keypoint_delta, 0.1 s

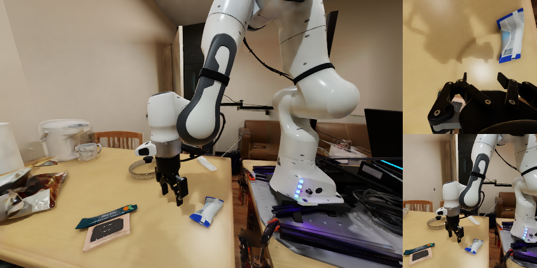R -97 324 394, 4 100 1, 74 -2 -67, 80. Camera 388, 0 23 97, 100 -1 0

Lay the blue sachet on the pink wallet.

R595493506475498488502503508
